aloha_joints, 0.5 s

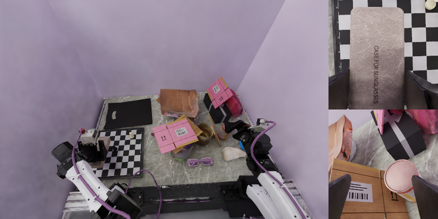R joints -2 34 18 7 3 29, 290 -309 184, 98 -9 -17, -16 -87 -47, 88. L joints 52 56 45 -48 37 42, 202 422 147, 74 -5 -67, -4 -100 4, 67. Camera -82 72 826, 63 -1 -78, -5 -100 -3
[0.905, 0.972, 0.785, -0.836, 0.647, 0.727, 0.76, -0.039, 0.601, 0.306, 0.125, 0.047, 0.506, 1.00]

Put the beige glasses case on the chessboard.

[1.002, 1.044, 0.605, -0.502, 0.642, 0.686, 0.63, -0.039, 0.601, 0.306, 0.125, 0.047, 0.506, 1.00]
